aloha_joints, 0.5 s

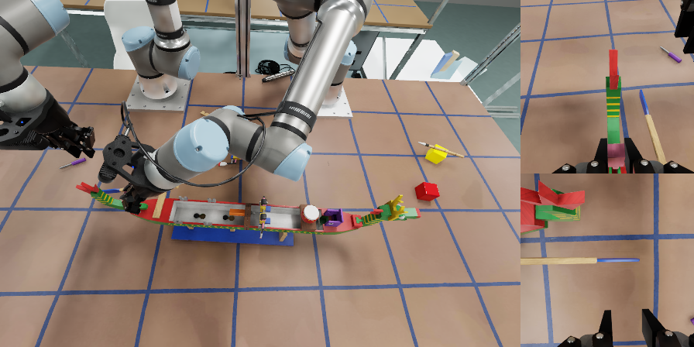R joints 71 -92 110 -110 -90 -20, 483 -399 220, 0 0 -100, 1 -100 0, 28. L joints -117 -131 -72 -44 50 59, 592 -266 207, -3 -71 -71, -100 6 -1, 16. Camera 816 17 706, -50 7 -86, 2 100 6
[-2.040, -2.293, -1.251, -0.775, 0.874, 1.023, 0.18, 1.238, -1.599, 1.923, -1.915, -1.565, -0.341, 0.32]

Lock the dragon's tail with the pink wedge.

[-2.040, -2.302, -1.257, -0.762, 0.874, 1.023, 0.00, 1.238, -1.599, 1.923, -1.914, -1.565, -0.341, 0.31]
